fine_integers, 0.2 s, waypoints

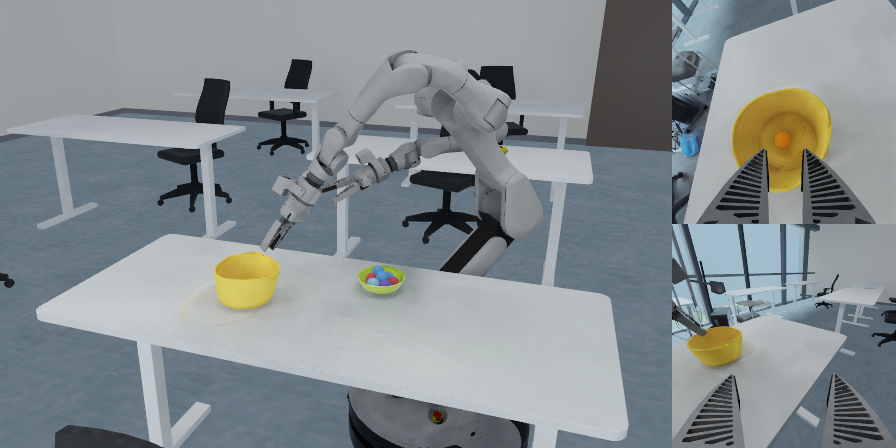R 339 -261 217, 93 -1 -37, -2 -100 -1, 119. L 634 28 171, 54 -16 -83, -65 -71 -28, 45. Camera 1019 1689 859, -32 -88 -34, -94 34 0
33859,-26055,21651,25970,-277,17655,11909,63354,2792,17081,-26954,11736,-8979,4496

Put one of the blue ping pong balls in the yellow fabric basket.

33859,-26055,21651,25970,-277,17655,11909,63116,2683,16980,-27002,11876,-8911,4464
